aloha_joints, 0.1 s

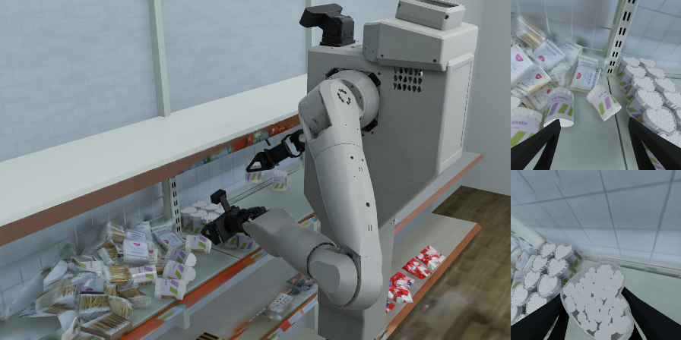R joints -1 -57 29 121 -78 -22 -20, 517 -182 171, 72 46 -52, 32 -88 -34, 50. L joints -41 33 -7 -133 37 13 -21, 372 215 136, 91 -15 -39, -9 -98 18, 76. Camera -678 1473 913, 54 -77 -34, -81 -58 0
[-0.724, 0.582, -0.119, -2.330, 0.646, 0.236, -0.373, 0.84, -0.023, -0.994, 0.505, 2.112, -1.365, -0.389, -0.348, 0.55]

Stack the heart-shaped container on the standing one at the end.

[-0.778, 0.504, -0.018, -2.379, 0.758, 0.398, -0.566, 0.85, 0.043, -1.054, 0.472, 2.128, -1.268, -0.292, -0.460, 0.49]
